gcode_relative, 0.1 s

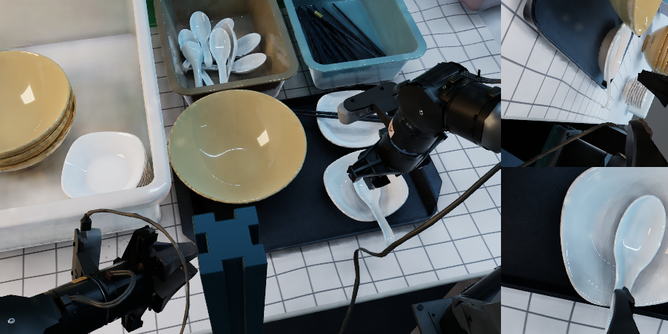R 215 -227 108, 17 0 -99, 24 -97 4, 38. L 119 74 152, 40 -79 -46, 39 -31 87, 24. Camera -148 48 763, 53 -11 -84, -20 -98 0

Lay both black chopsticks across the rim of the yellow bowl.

T1 G91 G1 X12.6 Y-2.5 Z2.6 A-0.9 B0.3 C5.3 S39.4
T2 G91 G1 X0.1 Y0.4 Z-0.1 A0.0 B0.0 C0.0 S25.3
